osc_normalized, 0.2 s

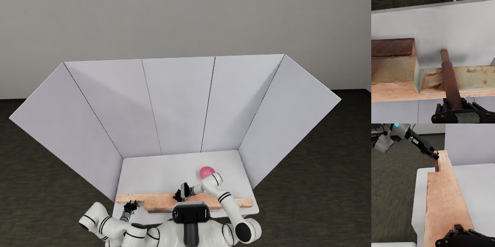R 281 93 157, 1 72 -70, 100 -2 0, 0. L 254 399 182, 76 -2 -65, 3 100 1, 30. Camera -77 34 1421, 66 -4 -75, -5 -100 1

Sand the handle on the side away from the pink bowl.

[0.000, 0.000, 0.000, 0.000, 0.000, 0.000, 1.00, -0.005, -0.061, -0.003, -0.005, -0.016, 0.009, 1.00]
